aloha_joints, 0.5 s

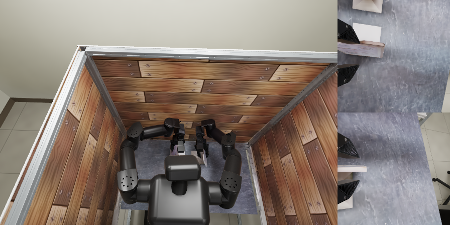R joints -68 -23 103 -45 5 -60 88, 332 -228 214, -47 -25 -85, 0 96 -28, 39. L joints -77 16 -99 -80 -9 -19 -84, 357 1 285, -20 10 -97, -7 99 12, 39. Camera -107 47 1630, 51 1 -86, 3 -100 1
[-1.344, 0.277, -1.731, -1.388, -0.155, -0.333, -1.458, 0.38, -1.192, -0.401, 1.791, -0.793, 0.092, -1.046, 1.542, 0.38]

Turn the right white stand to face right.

[-1.391, 0.423, -1.639, -1.535, -0.053, -0.358, -1.448, 0.39, -1.342, -0.456, 1.937, -0.892, -0.019, -1.113, 1.583, 0.39]
